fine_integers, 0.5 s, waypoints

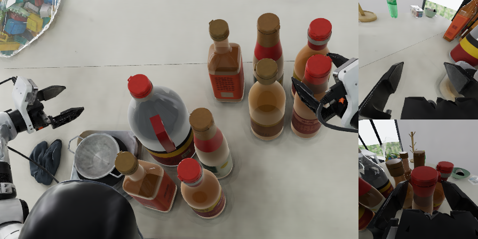R 356 -235 220, 75 63 -17, 64 -77 0, 66. L 351 262 84, 65 -65 -41, -63 -75 19, 82. Camera 8 -181 840, 37 23 -90, 13 -97 -19
35643,-23465,22005,-19888,-7213,-16688,6580,35080,26186,8359,21767,-6494,12985,8180

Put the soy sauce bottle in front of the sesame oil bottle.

32264,-20399,29223,-18285,-9229,-15114,7038,35079,26187,8365,21765,-6492,12986,8180
